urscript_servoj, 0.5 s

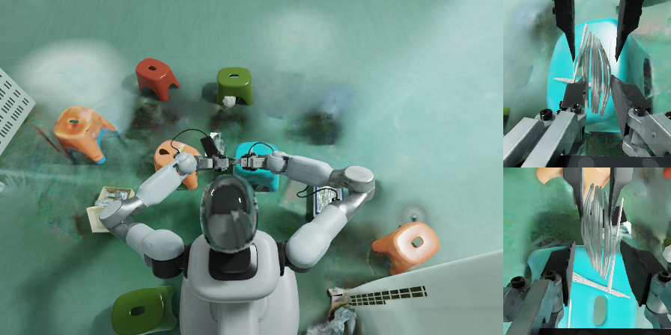R joints 24 44 -77 101 33 -19 -15, 538 -12 404, 41 57 -71, 87 0 50, 37. L joints 13 -42 31 -95 -11 8 38, 535 20 405, 35 -71 -61, -86 1 -50, 21. Camera -157 -40 1678, 46 -2 -89, -2 -100 1
servoj([0.4207, 0.7661, -1.3516, 1.7674, 0.5769, -0.3362, -0.2606]) # right
rq_move(151) # right
servoj([0.2310, -0.7411, 0.5435, -1.6640, -0.1874, 0.1423, 0.6656]) # left
rq_move(198) # left

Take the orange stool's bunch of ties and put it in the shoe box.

servoj([0.4161, 0.7701, -1.3516, 1.7647, 0.5750, -0.3357, -0.2557]) # right
rq_move(213) # right
rq_move(208) # left
